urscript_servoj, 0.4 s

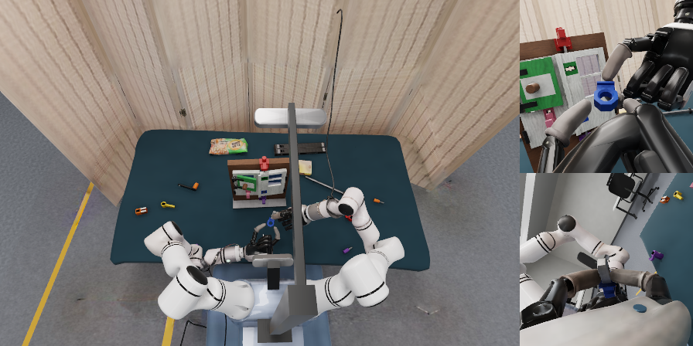R joints 34 -109 98 -115 69 96 -67, 289 -12 226, -16 99 -2, 42 5 -91, 9, tips 14 97 112, 5 112 147, -8 78 94, -25 82 77, -43 76 77. L joints -49 -104 16 -72 121 83 144, 257 1 208, 92 -35 18, -32 -93 -19, 33, tips 20 94 119, 44 122 142, 34 75 79, 51 74 70, 61 80 51. Camera -129 49 1255, 51 -2 -86, -2 -100 0
servoj([0.5891, -1.9098, 1.7176, -2.0053, 1.2053, 1.6791, -1.1609]) # right
rq_move(232) # right
set_thumb([0.014, 0.097, 0.112]) # right
set_index([0.005, 0.112, 0.147]) # right
set_middle([-0.008, 0.078, 0.094]) # right
set_ring([-0.025, 0.082, 0.077]) # right
set_little([-0.043, 0.076, 0.077]) # right
servoj([-0.8494, -1.8068, 0.2833, -1.2530, 2.1116, 1.4510, 2.5182]) # left
rq_move(172) # left
set_thumb([0.020, 0.094, 0.119]) # left
set_index([0.044, 0.122, 0.142]) # left
set_middle([0.034, 0.075, 0.079]) # left
set_ring([0.051, 0.074, 0.070]) # left
set_little([0.061, 0.080, 0.051]) # left

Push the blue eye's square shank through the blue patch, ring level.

rq_move(255) # right
servoj([-0.8765, -1.8034, 0.2619, -1.2392, 2.0992, 1.4498, 2.4885]) # left
rq_move(171) # left
